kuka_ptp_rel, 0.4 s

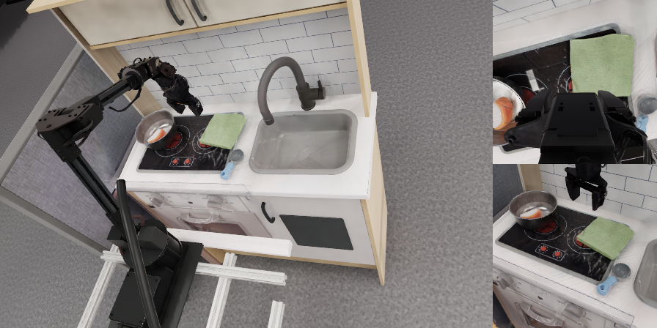R joints 4 15 9 0 62 17, 349 25 169, 8 -3 -100, -23 -97 2, 52. Camera -185 -509 764, 49 43 -76, 25 -90 -34

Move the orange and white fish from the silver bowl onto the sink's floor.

PTP_REL {A1 15.10, A2 4.50, A3 -4.34, A4 2.00, A5 3.90, A6 26.52}
